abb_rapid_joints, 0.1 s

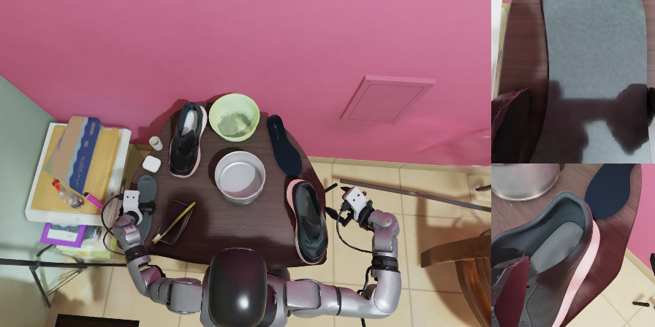R joints 7 -78 -18 2 52 21 59, 270 -277 177, 55 58 -60, 72 -70 -1, 79. L joints -15 47 22 21 -7 44 -39, 293 371 11, 65 -3 -76, -5 -100 0, 80. Camera 51 -5 1140, 33 0 -94, 0 -100 0
T_ROB_R: MoveAbsJ [7.1,-78.2,-18.2,2.4,51.6,21.0,59.2], vmax, fine, tool0;
T_ROB_R: g_MoveTo 79.4;
T_ROB_L: MoveAbsJ [-15.0,46.9,21.5,20.8,-7.2,44.3,-39.0], vmax, fine, tool0;
T_ROB_L: g_MoveTo 79.8;

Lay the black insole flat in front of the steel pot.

T_ROB_L: MoveAbsJ [-15.2,46.0,20.8,22.4,-6.9,43.1,-38.8], vmax, fine, tool0;
